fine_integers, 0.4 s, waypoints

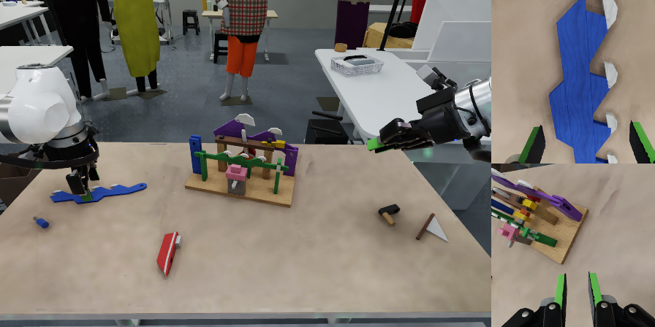R 434 -309 221, 48 53 -70, 26 -85 -46, 25. L 502 416 22, 0 0 -100, 98 18 0, 83. Camera -75 5 557, 79 -3 -61, -2 -100 2
43395,-30885,22113,-24787,-1647,-7596,2544,50192,41637,2186,-20124,-24067,-39,8329

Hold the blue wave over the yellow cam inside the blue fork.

43413,-30875,22093,-24789,-1657,-7591,2516,50260,41714,716,-20113,-24068,-81,8307
